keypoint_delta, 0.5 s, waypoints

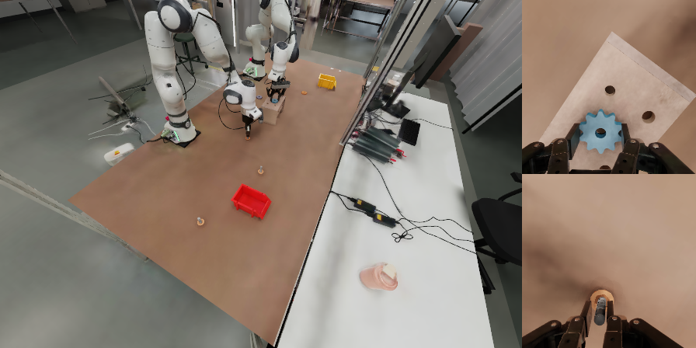R -39 834 951, 0 100 0, 7 0 -100, 22. L 146 741 1232, -1 100 1, -97 0 -25, 52. Camera 882, 5 80 59, 100 -6 0

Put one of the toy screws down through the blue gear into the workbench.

R500500500501500479498500522 L499490500492500496513499500
